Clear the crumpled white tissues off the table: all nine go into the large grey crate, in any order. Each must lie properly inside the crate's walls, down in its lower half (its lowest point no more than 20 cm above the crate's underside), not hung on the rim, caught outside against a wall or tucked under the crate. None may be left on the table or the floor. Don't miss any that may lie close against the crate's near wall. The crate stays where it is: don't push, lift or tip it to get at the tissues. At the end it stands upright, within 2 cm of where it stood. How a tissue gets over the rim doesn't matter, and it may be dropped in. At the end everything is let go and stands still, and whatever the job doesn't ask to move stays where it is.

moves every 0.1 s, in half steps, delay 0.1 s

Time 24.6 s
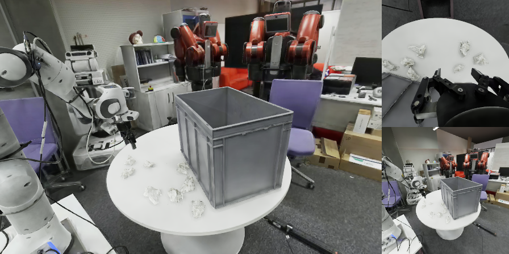C524 R405633482506600503433502575086e361506387

R457564536501508503500
R450572538501508503500
R461560536502506501500
R463566536500506500500
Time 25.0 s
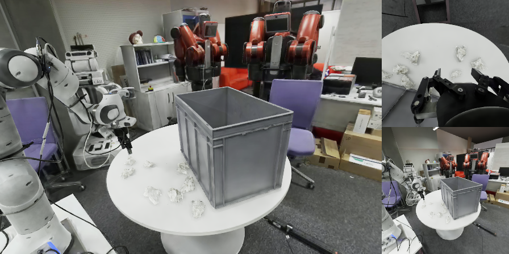C524 R397641484503600501435501576086e363507392

R463570536500506500500
R459576537500506500500
R465566537
R473564538502504501500
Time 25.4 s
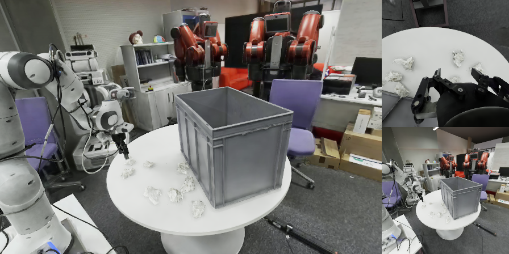C524 R390651485501600499437502577086e366510398

R482556536
R491552535504504499500
R495546536505504497500
R497540537505504497500
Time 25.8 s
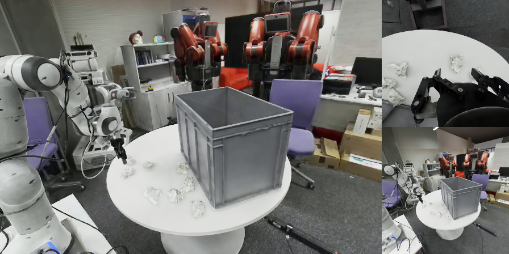C524 R386658485499600498437501578086e369513403

R499534535503504497500
R502530534
R502528534
R502530534505502497500
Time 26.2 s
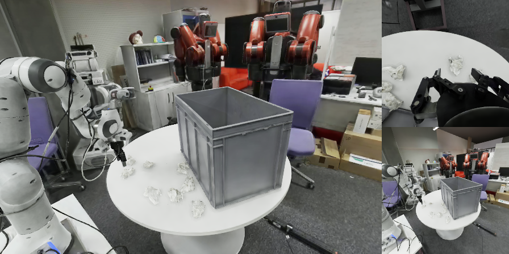C524 R384662486499600498438501578086e371514405

R502530534505502497500
R504526533505502497500
R507520532503504497500
R509516532504504495500
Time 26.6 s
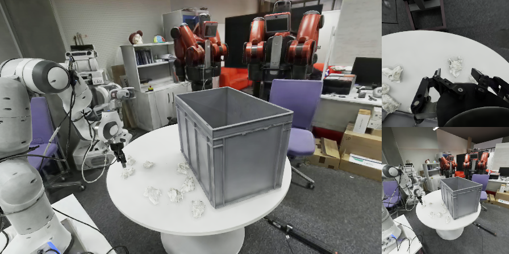C524 R383664486498600498438501578086e371515407

R509512532504502495500
R509510530504502495500
R507510530505502497500
R507512525
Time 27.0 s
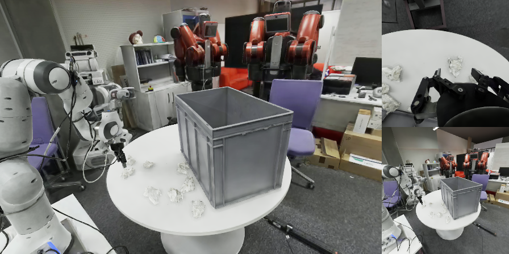C524 R384665487500600498438501578086e372516408

R505510518
R503508509
hold
hold
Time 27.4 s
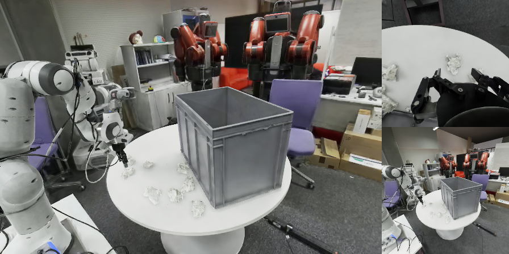C524 R385667490500600500439500579086e373518410

R499494497
R499494496
R499494496
R499494496
R499494496
R499494496
R499494496
R499494496
R499494496
R499494496
R499496496
R498496493
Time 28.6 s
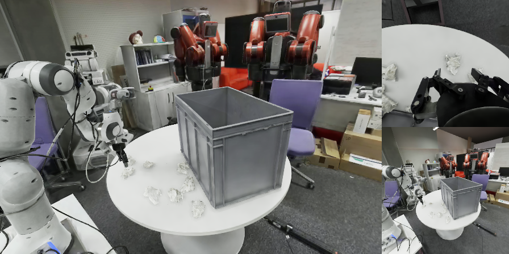C524 R385666491500600500439500579086e373518410

R498498493
R497500495
hold
hold
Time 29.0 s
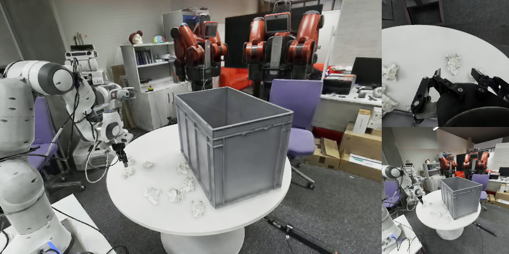C524 R385666490500600500439500579086e373517410

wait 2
R499508502
R499516504
R499524504
R498528506
R499534508
R501540509
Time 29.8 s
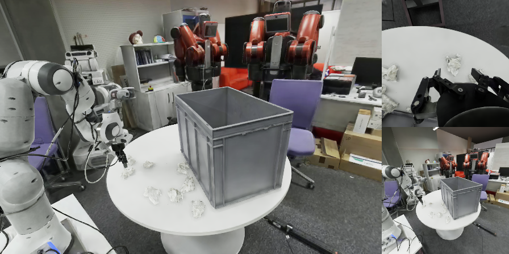C524 R384667489500600500439500579086e373517410

R503546511
R503546511
R503548511
R504548514
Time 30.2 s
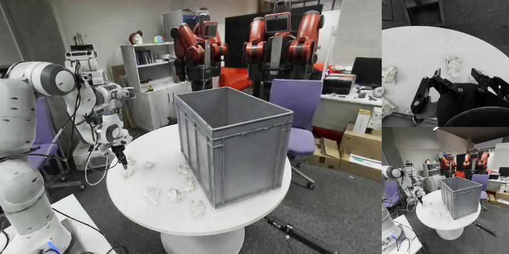C524 R384669489500600500439500579086e373519411

R506550514
R505546516
R507548517
R506548519
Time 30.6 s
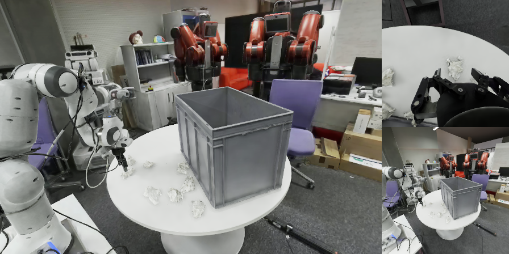C524 R383673488500600500439500579086e374520414

R506550519
R508548521
R508546521
R508546520
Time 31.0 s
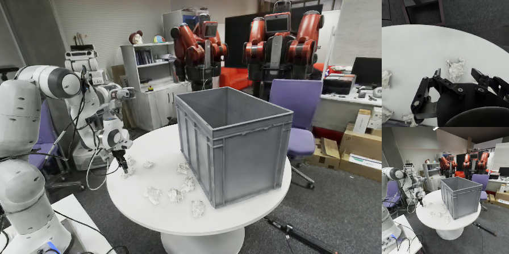C524 R383676488500600500439500579086e375522416

R508544520
R508546520
R506544519
R506538519
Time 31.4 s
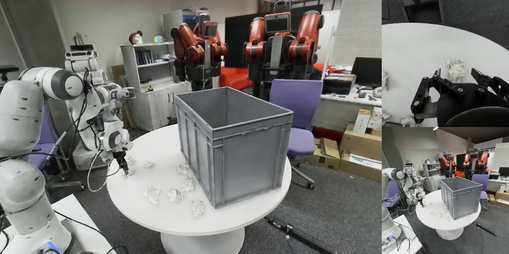C524 R383679488500600500439500579086e376524418

R507534517
R509528518
R509526518
R509526518
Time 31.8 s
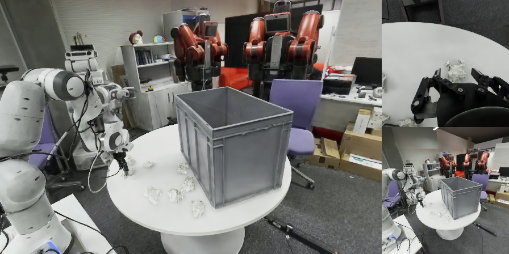C524 R383680488499600500439500579086e376525419

R510526516
R506524514
R505520510
R502512507
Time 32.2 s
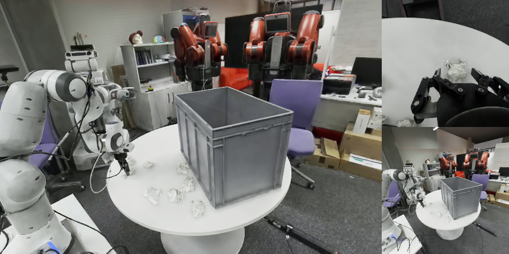C524 R384683490500600500439500579086e377527420

hold
R500496500
R499492497
R499492496
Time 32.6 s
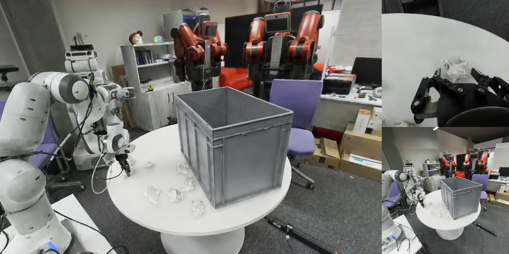C524 R384685491500600500439500579086e377529422

R499492496
R499492496
R499492496
R499492496
R499492496
R499492496
R500494494
R498496493
R498498493
R498498493
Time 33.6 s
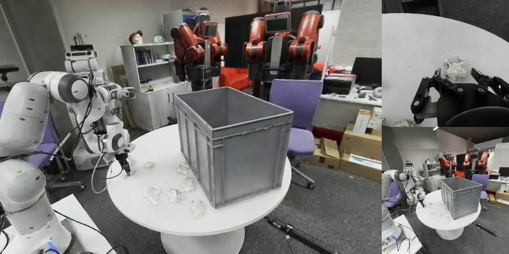C524 R384684491500600500439500579086e377528422

R499500496
hold
hold
hold
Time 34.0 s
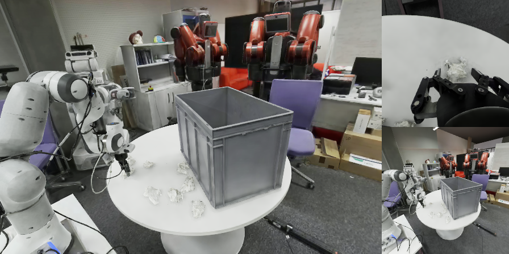C524 R384684490500600500439500579086e377528421

hold
R500500500498500499460
R500500500498500499460
R500500500498500499460
R500500500500500500460
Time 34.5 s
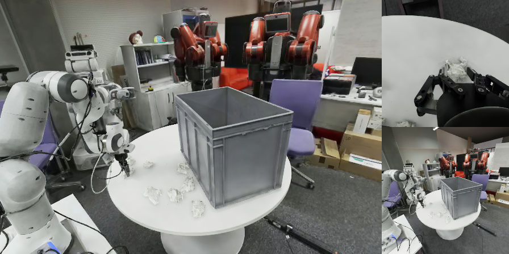C524 R384684490500600500439500579058e377528421

R501500503500500500460
R501500503500500500460
R502500501500500500460
R502500501500500500460
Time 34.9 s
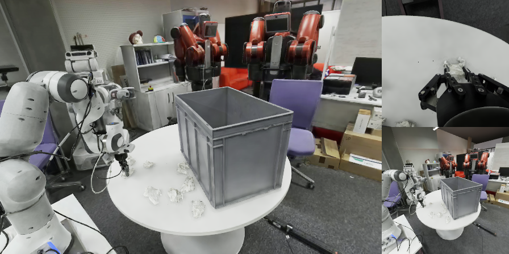C524 R384684490500600500439500579041e377528421

R501500503500500500460
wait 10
R503476499
R504450499
R517410499
R526378498500498500490
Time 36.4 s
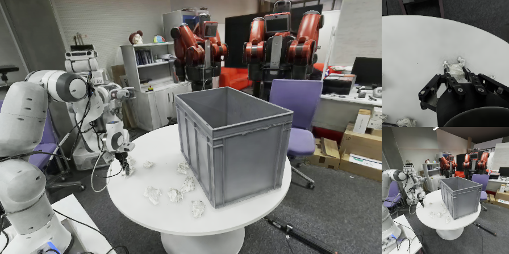C524 R385681491501600499439501579041e376526419

R542358495503494499490
R552350489505490497490
R560354484508486496490
R563360480508484494490
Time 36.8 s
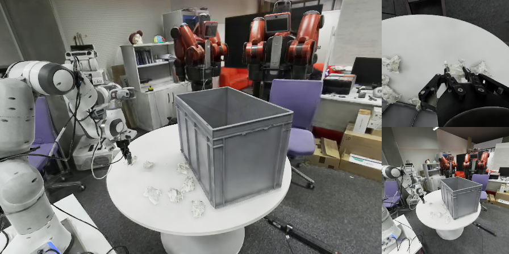C524 R393661493504600500438502578041e373517408

R567368480509482492490
R569372482509482492490
R572376485509480492490
R576378487507480490490
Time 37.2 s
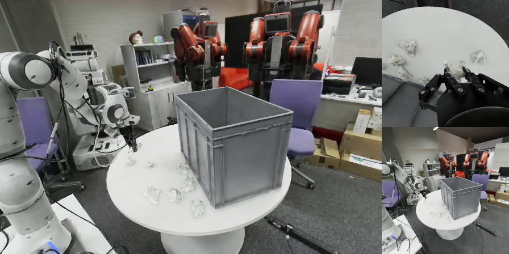C524 R406639492510599505432503574041e367509396

R582380493507478490490
R587380499508478488490
R592380502510476489490
R596382504508476488490
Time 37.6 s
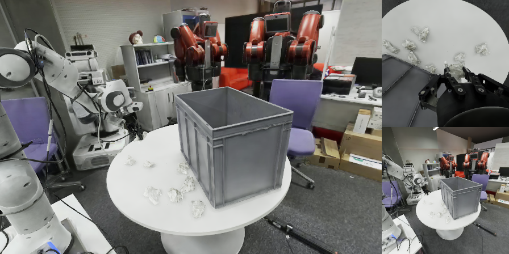C524 R419621490517598509426507567041e362506387

R598384502508476488490
R599386505509476486490
R601388505509474486490
R603390506507474485490
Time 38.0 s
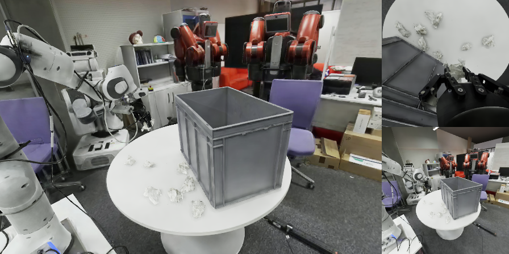C524 R434602490525596515420511560041e360505383

R608392505505474485490
R609396508505476485490
R615400508505476485490
R619404509505476485490
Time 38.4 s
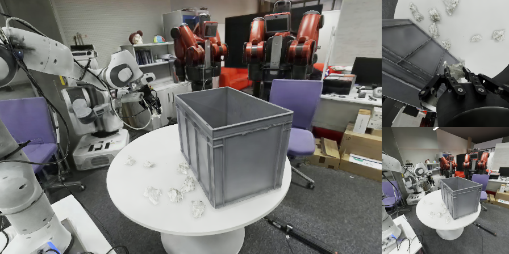C524 R450585489532592521416518551041e360504381

R626412513504476487490
R633420518504478487490
R627440524504480489490
R619458528502482492490
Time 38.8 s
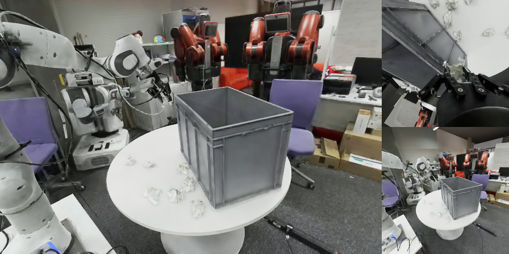C524 R467568487539588525414526544041e363505381

R610470529502484494490
R585486530501486496490
R586488528501486496490
R590488527501486496490
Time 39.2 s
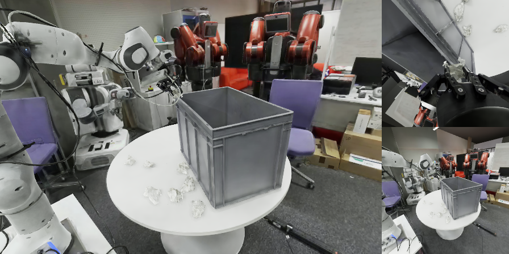C524 R480561487543586528413530540041e369506384

R601484524502486494490
R587490522503488497490
R594498522503488497490
R600504524503488497490
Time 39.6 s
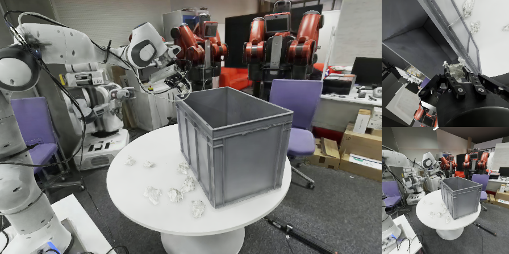C524 R491557487545584529413533537041e375509388

R610504523501488496490
R594508522503490497490
R589514523503490499490
R582518525503492499490
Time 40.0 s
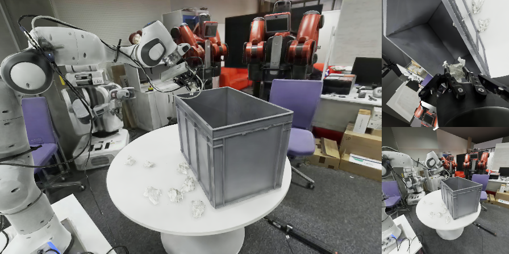C524 R503556487546583530413536534041e381512391

R577520523502492501490
R571520521502492501490
R558520521502492501490
R553520519504492501490
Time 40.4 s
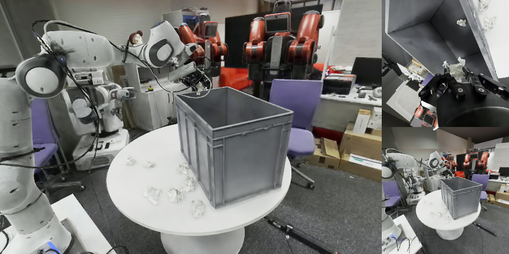C524 R511556488547583530413537534041e387515394

R546520519504494501490
R543520516504494501490
R541520515504494501490
R541522515501492503490
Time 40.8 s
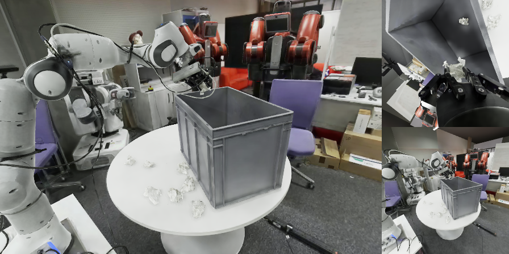C524 R515557488547583531413537534041e390518396

R541522515501492503490
R539522517504492501490
R532520517504494501490
R527520515504494501490
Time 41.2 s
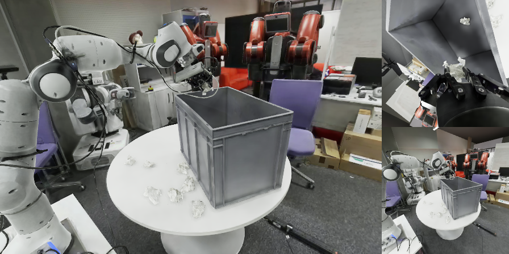C524 R517557488547583531413537533041e392519397

R522518516504494501490
R520518515504494501490
R520518515504494501490
R519516512
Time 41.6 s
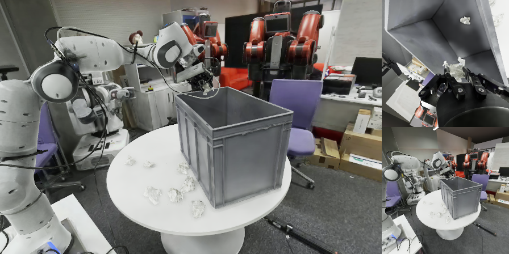C524 R518558489546583531413536533041e394520397

R516512509
R510504507
R503498505
R499494504
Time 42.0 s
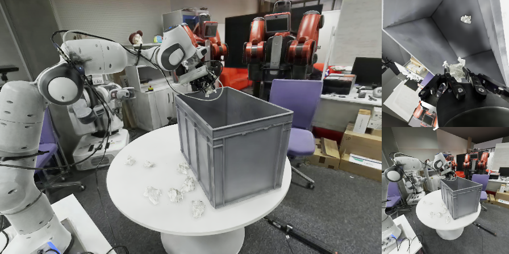C524 R521560490545583533412536532041e396522398

R496494501
R496498501
R494500500
R494502498
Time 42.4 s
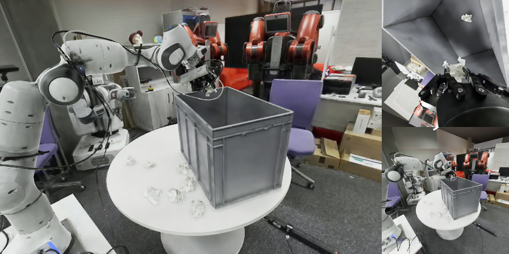C524 R521560490546582533412536532041e396523399

R495502496
R497502495
R497502495
R495502496
R495502496
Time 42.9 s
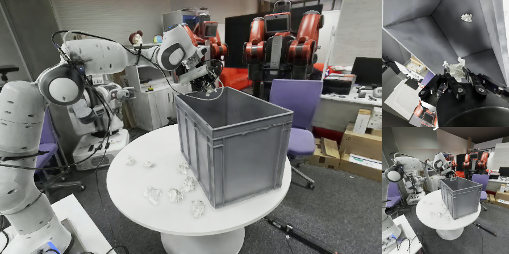C524 R521560491546582533412536532041e396523399

R495502496
R495500496
R495498496
R495498496
R497498497
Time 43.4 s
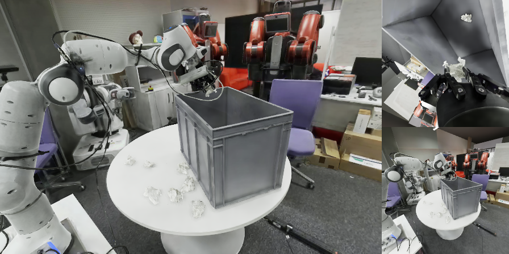C524 R521560490546582533412536532041e396522398

hold
hold
hold
hold
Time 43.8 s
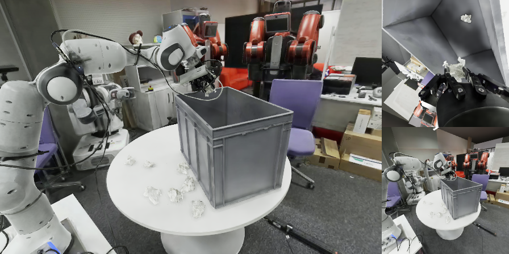C524 R520560490546583533412536532041e396522398

hold
R500500500500500500540
R498500499500500500540
R494500498500500500540
R490500497500500500536
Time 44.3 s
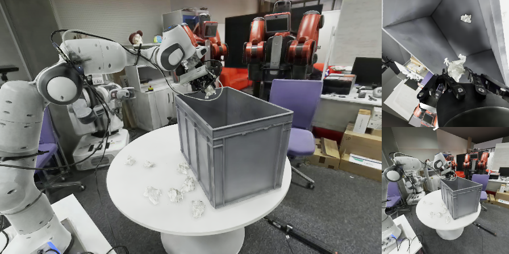C524 R520560490546583533412536532057e395522398

R473502491500500500523
R456504486500500500509
R431510478496498501500
R411514469493496502500
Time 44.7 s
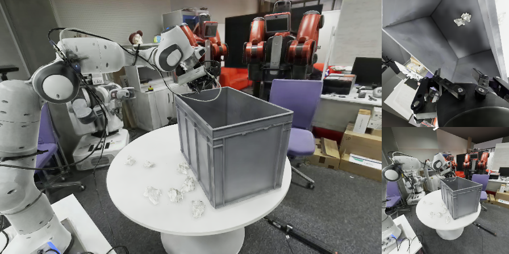C524 R518560489546582534412536531086e393520396

R407514464493496502500
R404518460491492501500
R403524456489490503500
R403528456487488502500
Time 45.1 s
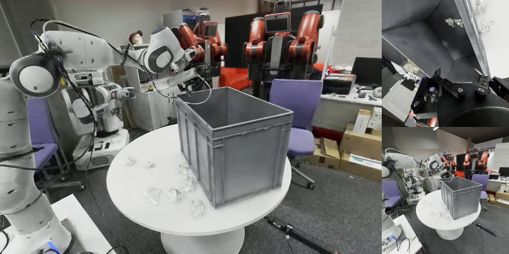C524 R505563486543584533411535528086e384513391

R429520466489492501500
R433522468489490501500
R431526465489488501500
R426532463487486500500
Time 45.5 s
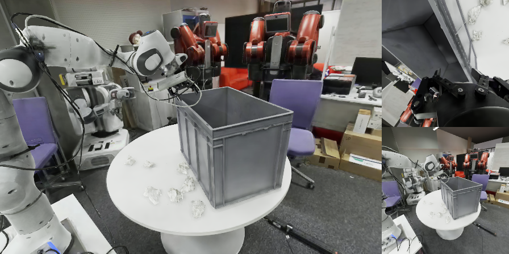C524 R493567481540587530409535521086e375508386

R442524471490490499500
R440526470489488501500
R439530468489486501500
R432538463487484502500
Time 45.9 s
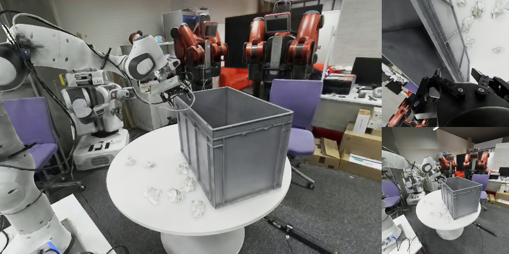C524 R484572477537589528407534513086e369506382

R449526471489488501500
R447530470489488501500
R447534470489484501500
R442544466487482502500
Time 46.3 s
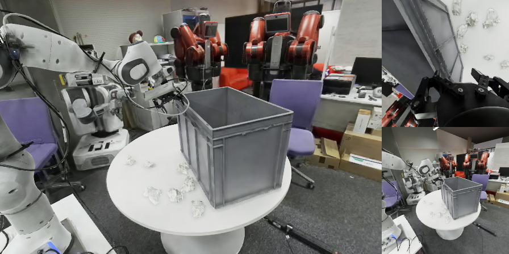C524 R475579472533591524406533505086e364505379

R456530475491486501500
R458534474491486503500
R458540474491484503500
R453550470488480505500
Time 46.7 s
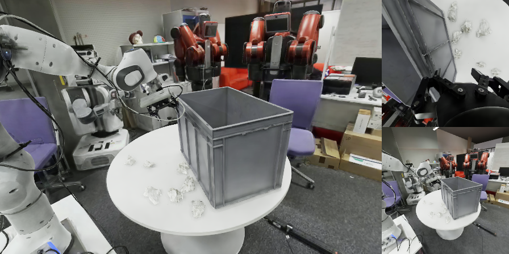C524 R467587467529593521405531495086e360504377

R463536478492484504500
R465540478492484504500
R465544478492482504500
R462554475492480506500
